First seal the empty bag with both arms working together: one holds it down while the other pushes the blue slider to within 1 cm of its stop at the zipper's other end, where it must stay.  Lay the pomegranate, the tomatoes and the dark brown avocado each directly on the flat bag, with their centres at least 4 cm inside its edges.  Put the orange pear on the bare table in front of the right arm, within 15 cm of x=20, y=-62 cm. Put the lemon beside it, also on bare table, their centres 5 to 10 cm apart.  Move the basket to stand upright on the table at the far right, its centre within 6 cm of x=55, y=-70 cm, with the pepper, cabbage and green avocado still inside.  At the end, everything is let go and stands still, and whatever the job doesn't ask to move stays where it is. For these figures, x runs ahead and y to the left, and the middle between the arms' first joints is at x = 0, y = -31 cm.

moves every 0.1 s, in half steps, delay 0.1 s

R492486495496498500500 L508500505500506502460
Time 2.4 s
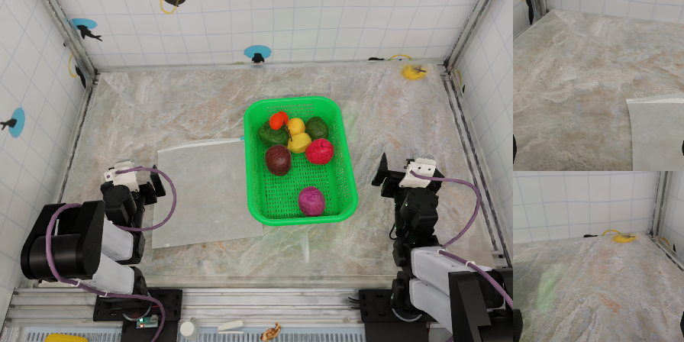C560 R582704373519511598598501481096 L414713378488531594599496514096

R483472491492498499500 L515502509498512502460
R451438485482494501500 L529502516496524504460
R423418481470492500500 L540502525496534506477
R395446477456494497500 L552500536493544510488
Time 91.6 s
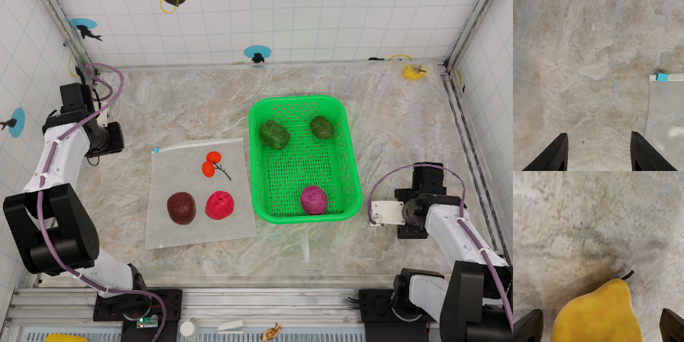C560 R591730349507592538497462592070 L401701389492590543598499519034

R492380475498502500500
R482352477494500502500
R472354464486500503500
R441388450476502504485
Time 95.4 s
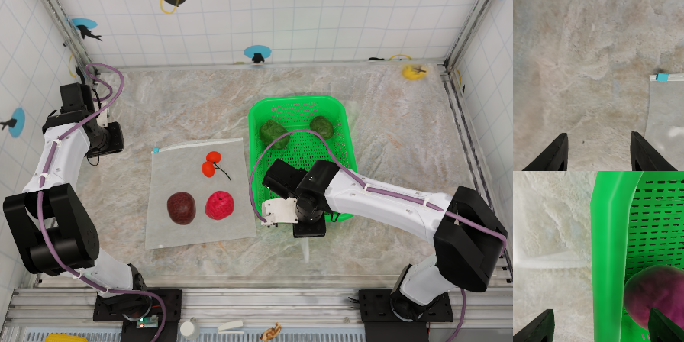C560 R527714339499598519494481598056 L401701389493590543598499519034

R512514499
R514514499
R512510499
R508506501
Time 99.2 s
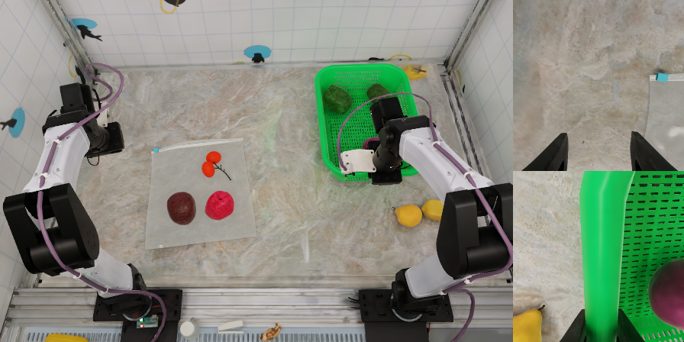C560 R574715370501598521497479598015 L401701389493590543598499519034

R589506548494492502490
R591508544494492502490
R591510540494492502490
R592510538494492504490
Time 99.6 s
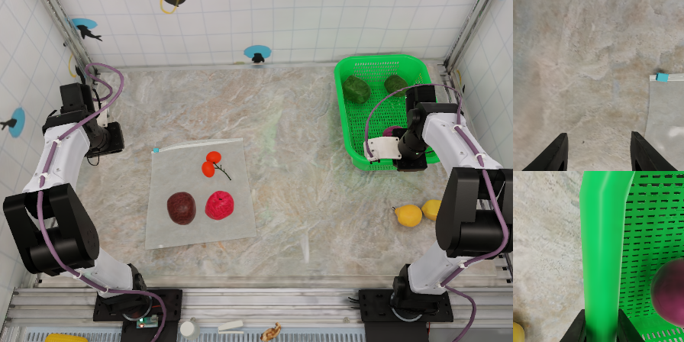C560 R589715378501598522497478598015 L401701389493590543598499519034

R572512529494492504490
R555512520494494504490
R526510508492494503490
R508510503492494503490
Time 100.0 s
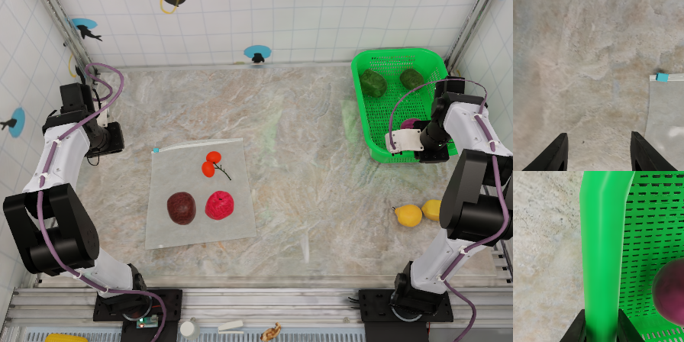C560 R601715383501597522496478597015 L401701389493590543598499519034

R502510498492496503490
R500508496492496503490
R500510496492496503490
R500510496492496503490
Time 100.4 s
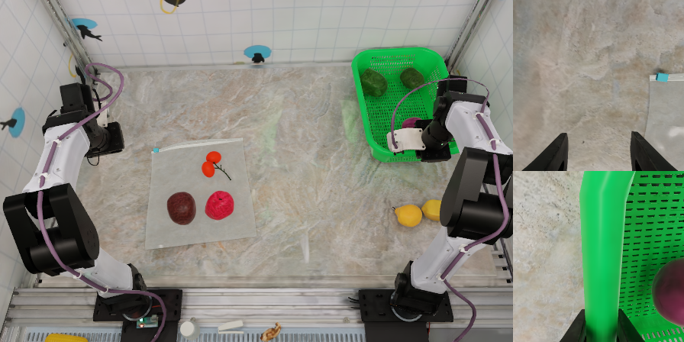C560 R602715384501597522495478597015 L401701389493590543598499519034

R498510496492498503490
R497510492492498503490
R495508488492500503490
R495508486492500503490
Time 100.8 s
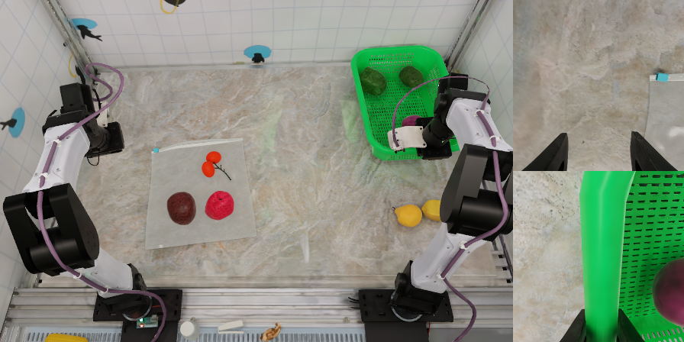C560 R603715385501597522494478597015 L401701389493590543598499519034

R495508484492500503490
R495508484492500503490
R495510486494500504490
R495508486494500504536
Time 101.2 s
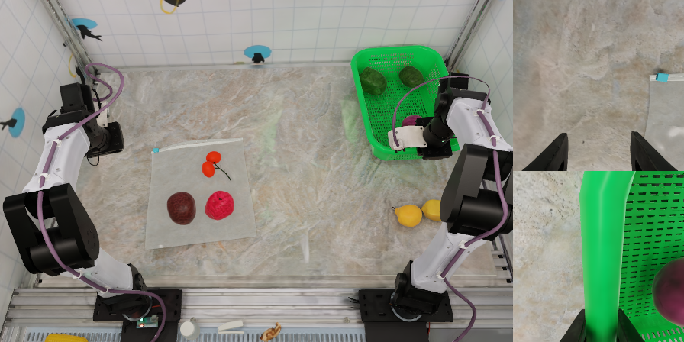C560 R603715385500597522494478597015 L401701389493590543598499519034

R493508485494500504536
R497506492496500502527
R503494512508502499500
R505492520512502497500
